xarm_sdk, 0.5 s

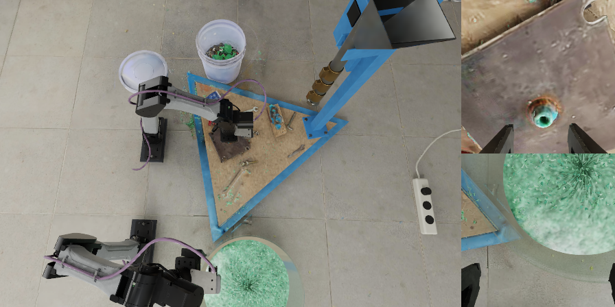R 274 -273 297, 45 2 -89, 2 -100 -1, 90. L 342 233 65, 9 -1 -100, 1 -100 1, 35. Camera 353 -134 1111, -1 27 -96, 100 3 0
right.set_servo_cartesian([274.2, -273.4, 296.7, -179.3, -27.0, 0.7])
right.set_gripper_position(850)
left.set_servo_cartesian([341.9, 232.6, 65.3, 179.3, -5.0, 0.8])
left.set_gripper_position(332)

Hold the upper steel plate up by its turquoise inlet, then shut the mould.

right.set_servo_cartesian([274.2, -273.3, 296.7, -179.3, -27.0, 0.7])
left.set_servo_cartesian([342.1, 230.2, 62.2, 180.3, -4.9, 0.6])
left.set_gripper_position(336)
